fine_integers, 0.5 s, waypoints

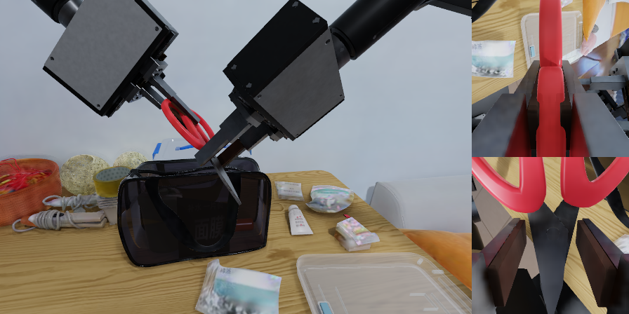R 377 31 279, 1 72 -70, 71 -49 -50, 30. L 426 73 315, 0 -71 -71, 0 -71 71, 6. Base. Camera 119 1 389, 92 1 -39, 2 -100 1
37723,3082,27900,-21918,-9164,-4011,2985,42614,7255,31464,23532,39,21,591,0,0,0

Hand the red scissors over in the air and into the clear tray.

37752,3047,27847,-21932,-9186,-4019,0,42570,7212,31469,23526,103,33,3940,0,1,1
